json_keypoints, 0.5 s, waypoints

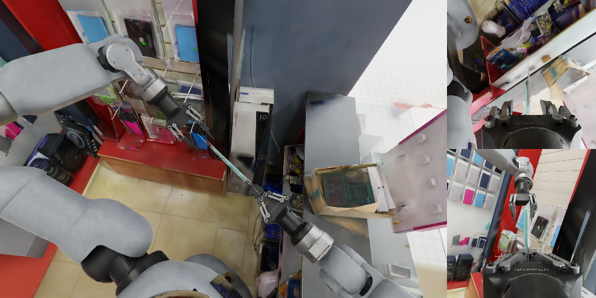R 315 128 278, 9 100 -3, 95 -8 30, 2. L 315 294 308, 14 -74 -66, 95 -8 29, 50. Camera 96 19 858, 38 34 -86, 67 -74 0
{"right": {"points": [304.3, 8.3, 282.3, 304.8, 128.6, 274.9, 326.0, 126.8, 281.5]}, "left": {"points": [298.4, 382.8, 387.2, 348.6, 291.0, 318.8, 282.2, 296.5, 298.2]}}

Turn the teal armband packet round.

{"right": {"points": [302.3, -9.9, 282.3, 303.7, 110.3, 275.0, 322.7, 108.8, 281.0]}, "left": {"points": [298.4, 383.2, 387.2, 349.0, 291.9, 318.4, 282.7, 297.1, 298.0]}}
